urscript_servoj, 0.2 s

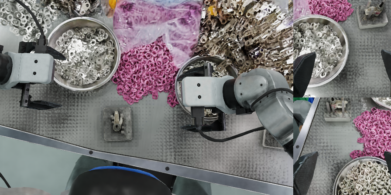R joints -43 -63 42 -19 32 24 62, 219 -67 87, -13 68 -72, 99 17 -1, 82. L joints -19 79 -16 -8 -32 10 -75, 230 166 88, 3 -69 -72, -100 -4 0, 81. Camera 90 -15 954, 15 2 -99, 13 -99 0
servoj([-0.7524, -1.1074, 0.7343, -0.3305, 0.5606, 0.4163, 1.0875]) # right
rq_move(1) # right
servoj([-0.3290, 1.3850, -0.2732, -0.1350, -0.5628, 0.1731, -1.3039]) # left
rq_move(3) # left

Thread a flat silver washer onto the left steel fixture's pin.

servoj([-0.7513, -1.1112, 0.7294, -0.3273, 0.5600, 0.4164, 1.0922]) # right
rq_move(0) # right
rq_move(1) # left
